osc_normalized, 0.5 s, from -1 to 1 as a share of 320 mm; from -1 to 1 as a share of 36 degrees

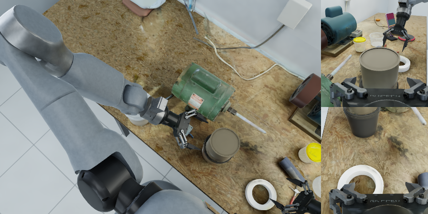R 351 -197 73, 8 65 -76, 99 -11 1, 101. L 300 128 188, 32 -84 -44, -93 -36 0, 102. Camera 26 109 1034, 28 23 -93, 64 -77 0

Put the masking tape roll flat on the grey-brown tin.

[-0.004, 0.003, 0.001, 0.008, -0.005, 0.004, -1.00, 0.000, 0.000, 0.000, 0.000, 0.000, 0.000, -1.00]
